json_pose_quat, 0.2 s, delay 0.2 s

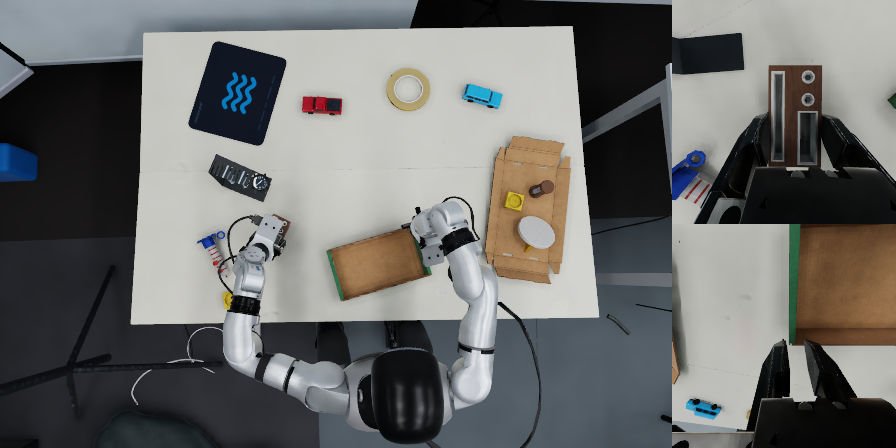R 325 -96 82, 1 -3 -100, -23 97 -3, 19. L 327 267 46, 44 -21 -88, -46 -89 -2, 50. Camera 224 109 1222, 11 0 -99, -4 -100 0
{"right": {"position": [0.325, -0.096, 0.082], "rotation": [0.001, -0.115, 0.993, -0.014], "gripper": 0.019}, "left": {"position": [0.327, 0.267, 0.046], "rotation": [0.052, 0.940, -0.232, 0.244], "gripper": 0.050}}

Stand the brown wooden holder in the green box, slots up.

{"right": {"position": [0.324, -0.096, 0.082], "rotation": [0.002, -0.115, 0.993, -0.014], "gripper": 0.018}, "left": {"position": [0.312, 0.208, 0.081], "rotation": [0.056, 0.899, -0.344, 0.265], "gripper": 0.007}}
